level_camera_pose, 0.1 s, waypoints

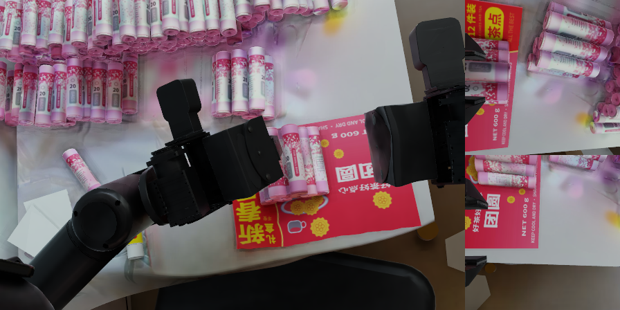R 51 722 184, -23 95 23, 97 20 14, 50. L -164 755 193, 29 86 42, 92 -37 13, 42. Camera 852, -26 94 23, 96 27 0
R513680296477595523597520514050 L459689298529586542592463513042

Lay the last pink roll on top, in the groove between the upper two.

R513680296477594523597520514050 L457690298529586542592463513042
